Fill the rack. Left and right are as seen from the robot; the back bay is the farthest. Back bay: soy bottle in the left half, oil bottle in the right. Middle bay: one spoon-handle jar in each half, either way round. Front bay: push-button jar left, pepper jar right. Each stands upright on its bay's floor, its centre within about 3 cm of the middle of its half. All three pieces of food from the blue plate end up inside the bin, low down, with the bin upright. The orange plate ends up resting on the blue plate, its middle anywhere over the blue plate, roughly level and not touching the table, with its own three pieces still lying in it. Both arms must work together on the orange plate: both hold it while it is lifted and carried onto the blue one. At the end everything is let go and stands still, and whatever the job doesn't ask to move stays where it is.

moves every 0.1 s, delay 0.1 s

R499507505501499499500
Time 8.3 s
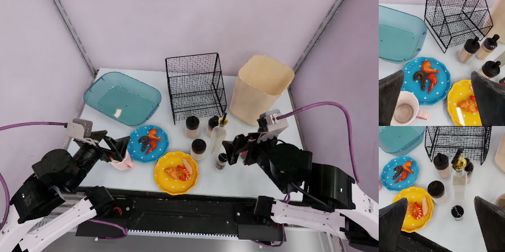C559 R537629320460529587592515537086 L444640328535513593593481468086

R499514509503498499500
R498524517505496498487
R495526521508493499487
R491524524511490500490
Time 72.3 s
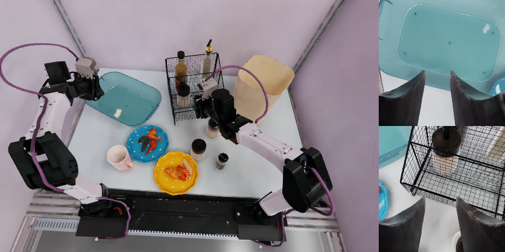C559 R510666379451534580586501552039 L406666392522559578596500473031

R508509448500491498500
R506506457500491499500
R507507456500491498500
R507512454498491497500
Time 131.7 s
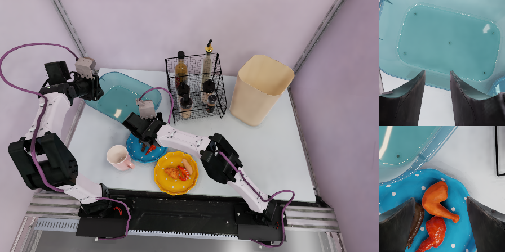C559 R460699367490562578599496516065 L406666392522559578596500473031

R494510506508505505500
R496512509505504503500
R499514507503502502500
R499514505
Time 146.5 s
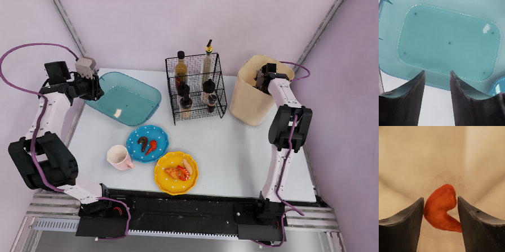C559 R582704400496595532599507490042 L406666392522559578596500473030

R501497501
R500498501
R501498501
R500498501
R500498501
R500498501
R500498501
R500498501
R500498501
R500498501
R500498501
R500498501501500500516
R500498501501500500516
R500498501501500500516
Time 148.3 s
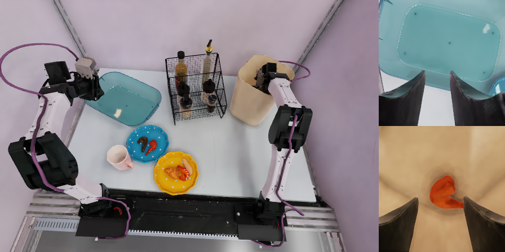C559 R582704401496594533599507490057 L406666392522559578596500473030

R500491504503499500500
R500484507505497499500
R500464516511493498500
R500446525517489497500
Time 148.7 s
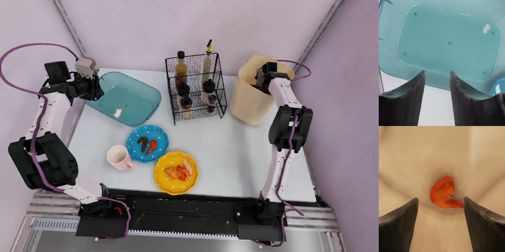C559 R583702402496594535599507492057 L406666392522559578596500473030

R500430528522488496500
R500422525524488496500
R499420518523489498500
R499420514522491499500
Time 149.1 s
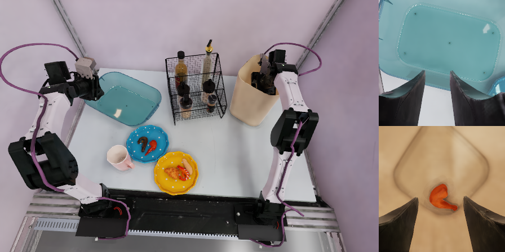C559 R584682409497585553600502502057 L406666392522559578596500473030

R499423507520493502500
R500425500518496504500
R496434490515498506500
R491442484512500506500
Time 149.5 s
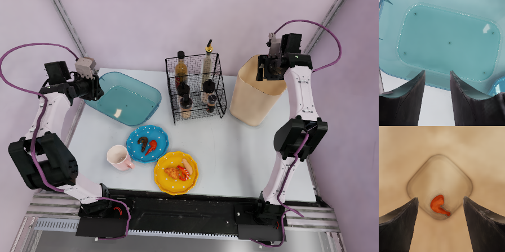C559 R584656412495570571600500508057 L406666392522559578596500473030

R476462480508499506500
R464479479505499506500
R455496480501499505500
R460507490500499504500
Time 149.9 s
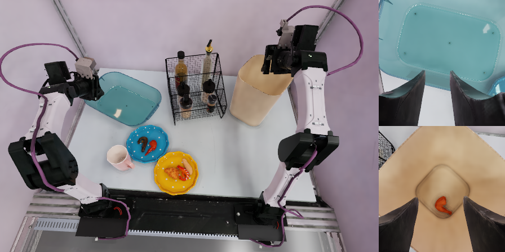C559 R580639404493560579600501508057 L406666392522559578596500473030

R463507494501501503500
R467506493501503503500
R464503489502504503500
R466499492502502503500
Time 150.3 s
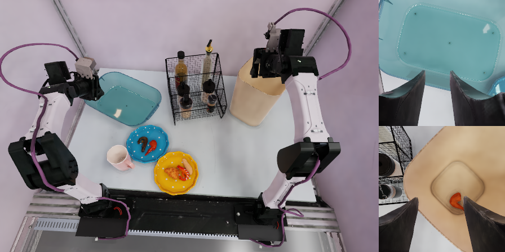C559 R568639399490560580599502511057 L406666392522559578596500473030

R466499490503502502505
R467501490502503502505
R463507487501503502500
R467508490501503502500
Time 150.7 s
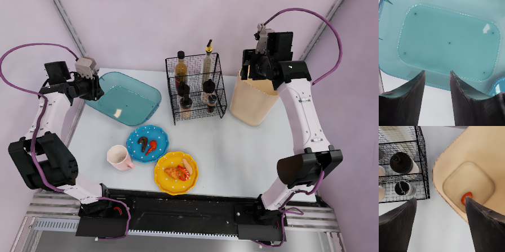C559 R557635394489556582599502512061 L406666392522559578596500473030

R468510489500503502500
R469511488500504501500
R463513485500503501500
R468514489
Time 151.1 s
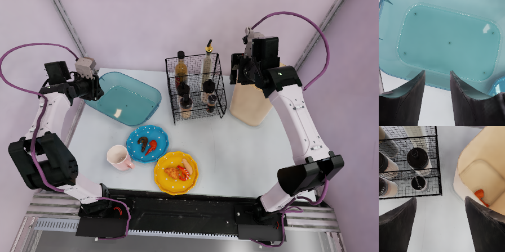C559 R546634388488555583599502514062 L406666392522559578596500473030

R470518488498502501500
R473523488498503500500
R469530483496502500500
R472527486496501500500
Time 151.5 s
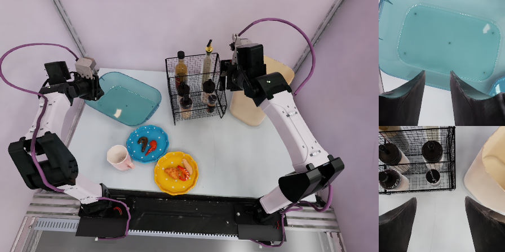C559 R537637382486555582599501516062 L406666392522559578596500473030

R472528489496500500500
R472529491496500499500
R467536487495498499500
R470532489495498499500
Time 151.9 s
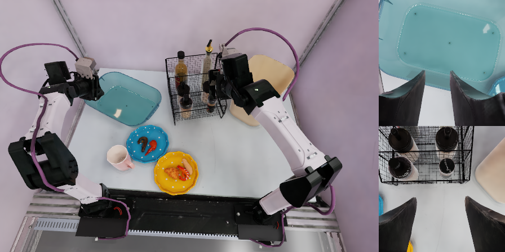C559 R528642376484558580598501519062 L406666392522559578596500473030

R469533491495498499505
R468532493496498498505
R462537492495496498500
R466539494494496497500
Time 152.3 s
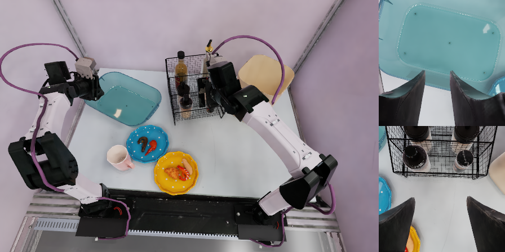C559 R519646372479560577597501525066 L406666392522559578596500473030

R465543496493496496500
R463547497493496495500
R457549494492495495500
R463545495493496496500
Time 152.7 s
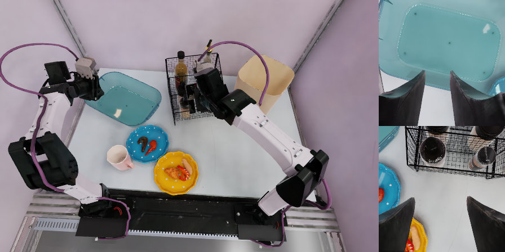C559 R509651369474562574595500532066 L406666392522559578596500473030

R464543495493496496500
R463540496494496496500
R456541494494494496500
R460536495495495497500
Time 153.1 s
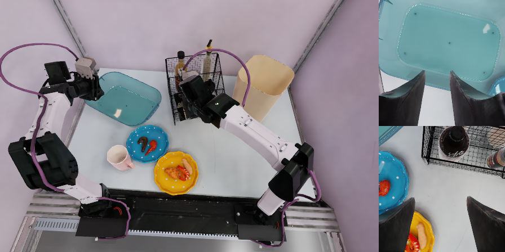C559 R500660366472567569592499539066 L406666392522559578596500473030

R459533495495494498500
R458531496495494499500
R452532495495493499500
R457532494495493499500
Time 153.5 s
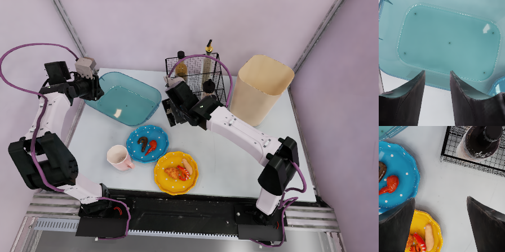C559 R490666364469570565589497545066 L406666392522559578596500473030

R457537491494492498500
R457536490494492498500
R452536491494491498500
R458535491494492497500
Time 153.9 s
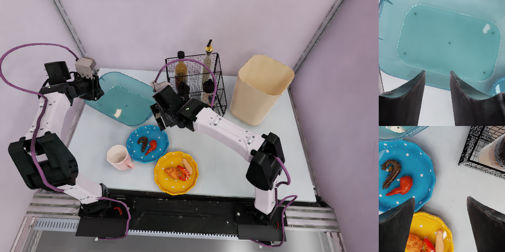C559 R479671362465572560586498552066 L406666392522559578596500473030

R459538489493491496500
R460540488493491495500
R457542486493490494500
R465541485493491493500
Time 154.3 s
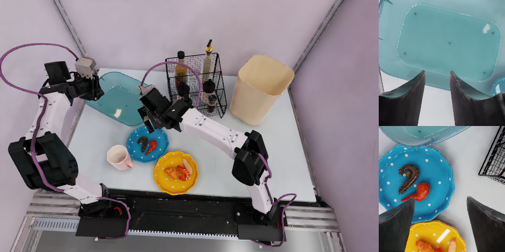C559 R467675361460572556582500558066 L406666392522559578596500473030

R469546484493491492500
R475546486493492492500
R476544490494493494500
R479544490494493494500
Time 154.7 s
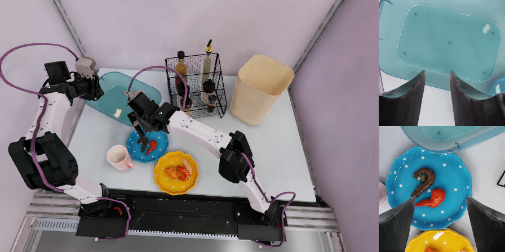C559 R457681359458575551577500564066 L406666392522559578596500473030

R482542489494494494500
R485537489494495494500
R488535490495496495500
R492535491495497494500
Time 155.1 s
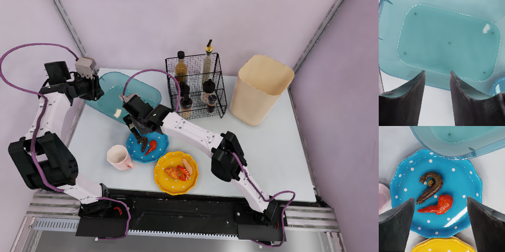C559 R452685359456576548575501567066 L406666392522559578596500473030

R495537492496497494500
R495539493496498494500
R495540493496498495500
R494540493496498495500
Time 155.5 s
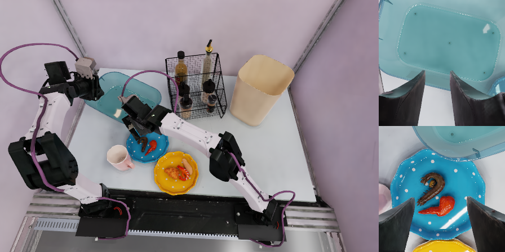C559 R451687359457577547574500567066 L406666392522559578596500473030

R494539493496498495500
R495539492496498495500
R496538492496498495500
R496535492496498495500
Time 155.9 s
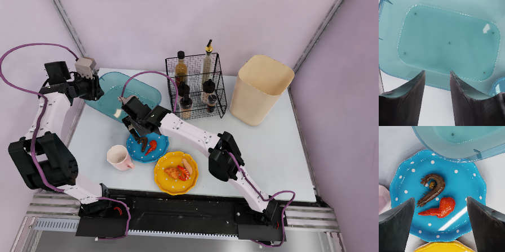C559 R451688359457577547574500567066 L406666392522559578596500473030

R496535492496498495500
R497536491496498495500
R498533492496498495500
R499524494497498496500
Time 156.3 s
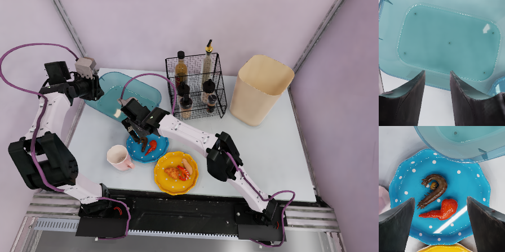C559 R450692358458578546573500568066 L406666392522559578596500473030

R499510498
R500498501
R500493502
R500493502
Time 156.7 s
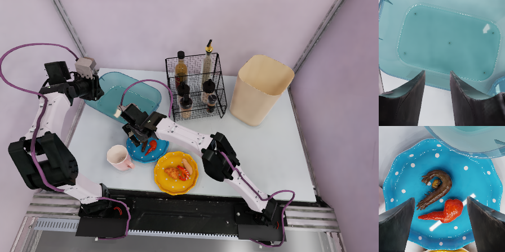C559 R450698356460581543572499569066 L406666392522559578596500473030

R500493502
R500493502
R500493502
R500493502
R500493502
R500493502
R500493502
R500499501
R499504501
R498514501500501501491
R499522501500501501491
R501524501500501500493
R500524501
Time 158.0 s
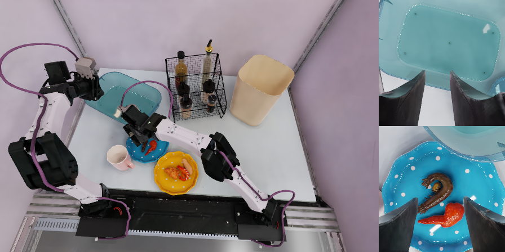C559 R449701357459580543572500569058 L406666392522559578596500473030

R498520502
R497518503
R500522502
R502523501
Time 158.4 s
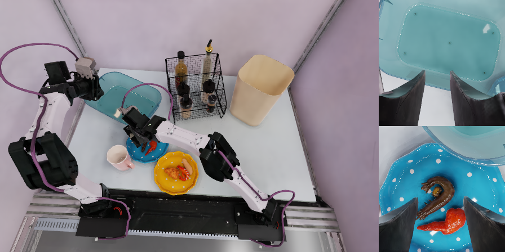C559 R448703358457579544572500569058 L406666392522559578596500473030

R503526500498501497500
R503527500498501497500
R503530500498501497500
R503531499498500497500
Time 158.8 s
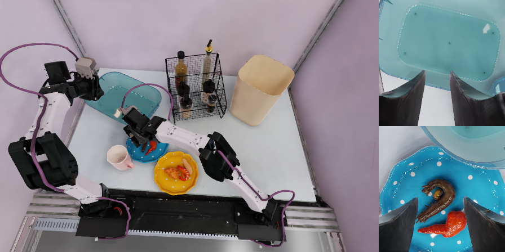C559 R447703358456578545572501569058 L406666392522559578596500473030

R505532498497500496500
R505531498497500495500
R505529498497500495500
R504528497497500496500
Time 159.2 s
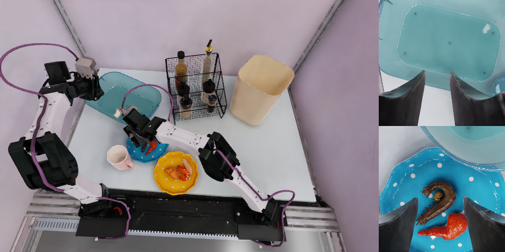C559 R447704358456577545572501569058 L406666392522559578596500473030

R505527498497500496500
R504523498498500496500
R504517498498500497500
R503509499
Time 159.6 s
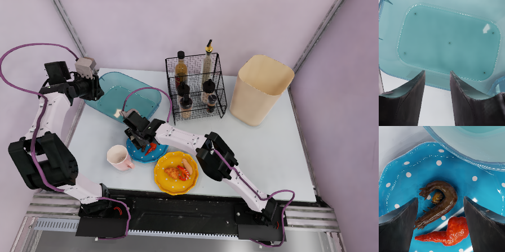C559 R448710358458579544572500570058 L406666392522559578596500473030

R501501499
hold
R502501499
R502501499
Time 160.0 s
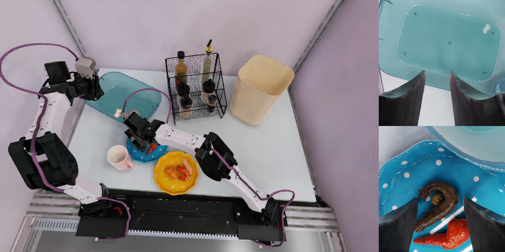C559 R448711358458580543572500570058 L406666392522559578596500473030

R502501499
R502501499
R502501499
R502501499
R502501499
R502501499
R502501499500501499460
R502501499500500499460
R501501498499500499460
R501501497499500499467
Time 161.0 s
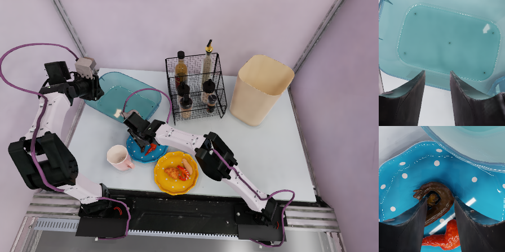C559 R448711358458579544572499569033 L406666392522559578596500473030

R501501497499500499467
R501501498499500499467
R502492498
R502483499
R507465500
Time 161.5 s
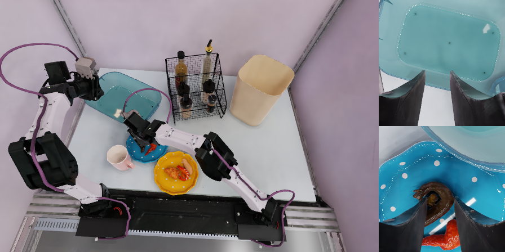C559 R448711358458579544572499569033 L406666392522559578596500473030

R511448502500501501490
R526437509504501504490
R539425518507501509490
R532429521509501511490
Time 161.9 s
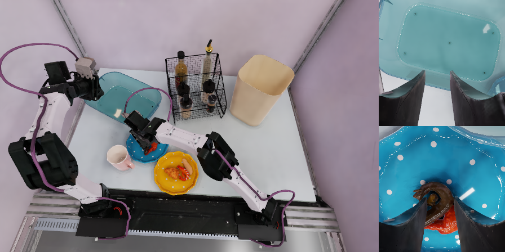C559 R455709355464585539572498570033 L406666392522559578596500473030

R532424529512501514490
R529428531514500515490
R542437527513499513490
R548433528514500513490
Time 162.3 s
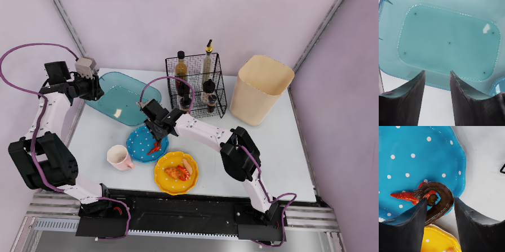C559 R471696358462582542574500567033 L406666392522559578596500473030

R529439528514500513490
R520440527514499513490
R514447523513498511490
R521453519511498509490
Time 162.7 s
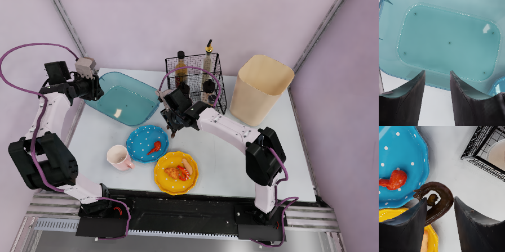C559 R485685364459578548576501565033 L406666392522559578596500473030

R519457517511499508490
R524452521512500509490
R526450520512500509490
R529449520512500508490
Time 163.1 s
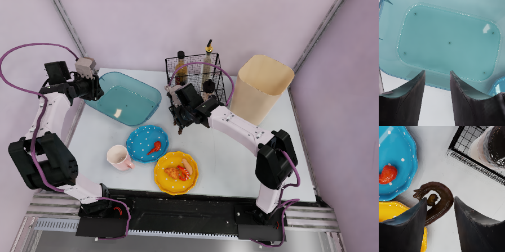C559 R494680366457575549576501565033 L406666392522559578596500473030

R522453519512500508490
R524455518511501507490
R526457516510500506490
R531457517510501506490
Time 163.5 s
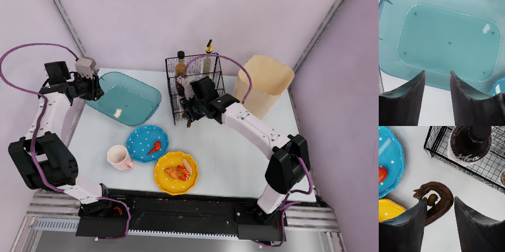C559 R503672370455571554578502563033 L406666392522559578596500473030

R527459516510501505490
R528457515510501505490
R528457514510501505490
R532454517510501505490
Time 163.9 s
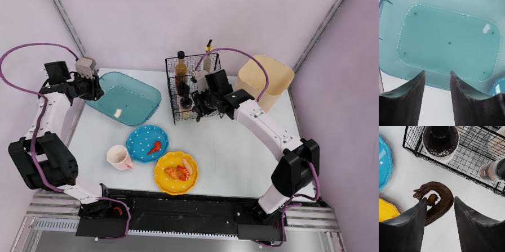C559 R513667374456569557580502560033 L406666392522559578596500473030

R527455516511502505490
R527451518512502505490
R526446519513502506490
R530440522514502506490
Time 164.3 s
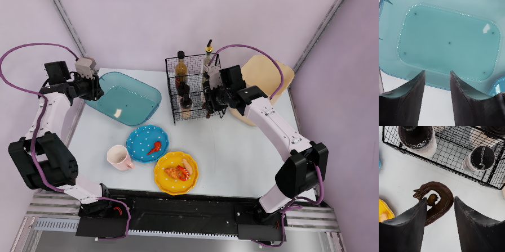C559 R523664377458570558583504556033 L406666392522559578596500473030

R526443520514502506490
R527443519514503505490
R526445518513503504490
R531443520513505504490
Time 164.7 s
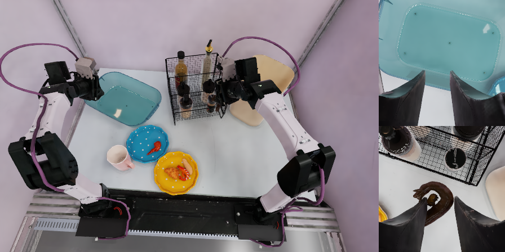C559 R533657381459567562586505551033 L406666392522559578596500473030

R526448519512504503490
R528453520511505503490
R528457521509505502490
R533458525509507502490
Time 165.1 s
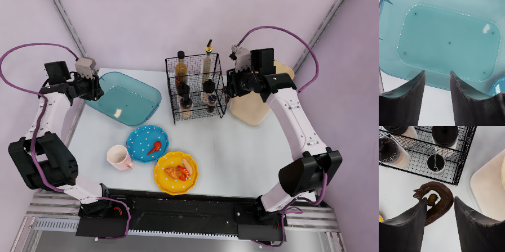C559 R542648385462563568589505546033 L406666392522559578596500473030

R528465523508506501490
R529469522507507501490
R530469521507507501490
R536465526508509501490
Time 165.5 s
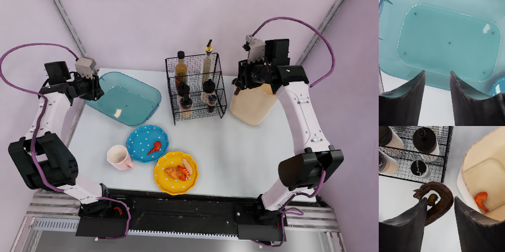C559 R551642389467562571592505538033 L406666392522559578596500473030

R531468523508508501490
R532471522507508501490
R533474522506509501490
R539473525506511501490
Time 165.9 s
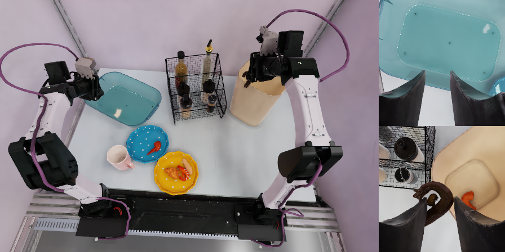C559 R562638395473561575595505530033 L406666392522559578596500473030

R534476522506510501490
R533482519505510501490
R528487516504509501490
R528487517505509501490
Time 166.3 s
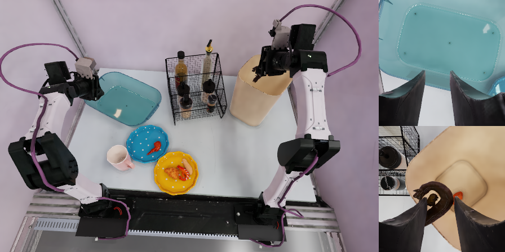C559 R572637400479562576598507521034 L406666392522559578596500473030

R528486517505509500490
R525485516506508500490
R520483514507507499490
R516484512507506499490
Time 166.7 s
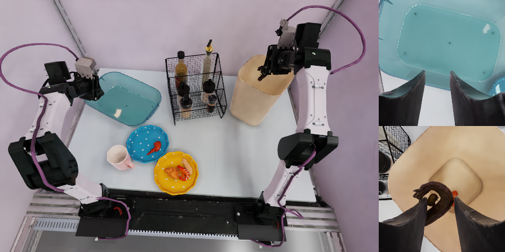C559 R578639402483563576599509514034 L406666392522559578596500473030

R515484511507506499490
R515485512507506499490
R516486513507506499490
R516486513507506499490
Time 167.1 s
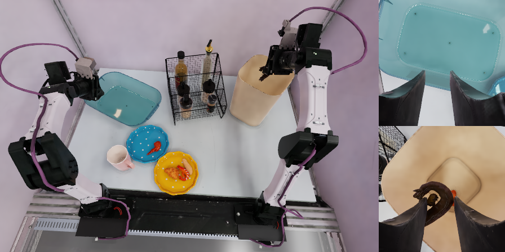C559 R580640403485564575599510511034 L406666392522559578596500473030

R515485513507505498490
R512483512508504498490
R510481511508503498490
R508479510508503498490
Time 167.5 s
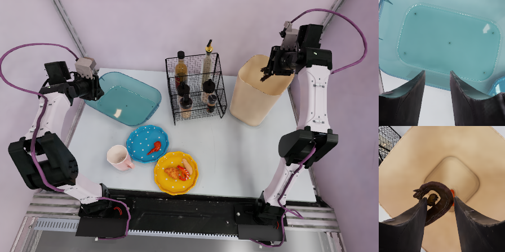C559 R582642404486565575599511509034 L406666392522559578596500473030

R508479510509503498490
R508479510509503498490
R508482509508503498490
R506484507507502498490
